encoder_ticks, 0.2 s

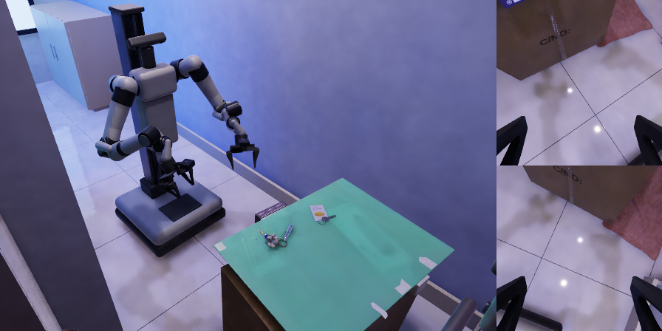R joints -13 33 2 -125 47 89 5, 547 -215 66, 51 19 -84, 35 -94 0, 89. L joints -19 18 -18 -119 14 83 -18, 582 65 55, 50 -36 -79, -58 -81 0, 90. Torso joints 360. Base. Camera 1481 -790 907, -59 58 -56, 70 71 0
1904,2422,2071,624,2585,3064,2101,89,1834,2253,1840,694,2203,2990,1846,90,360,0,0,2048

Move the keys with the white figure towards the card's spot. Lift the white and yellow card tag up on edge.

1904,2422,2071,624,2585,3064,2101,89,1834,2253,1840,694,2203,2990,1846,89,360,9,2,2048
